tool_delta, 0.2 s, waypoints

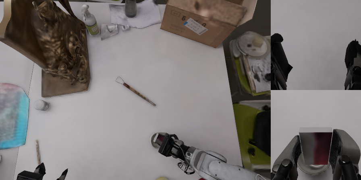R 112 800 -36, -73 56 38, 46 -1 89, 41. L -314 698 -143, 14 64 76, 98 0 -18, 80. Camera 940, 0 97 25, 100 0 0

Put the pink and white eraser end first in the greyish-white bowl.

R501494501499504501459 L500500500500500500501
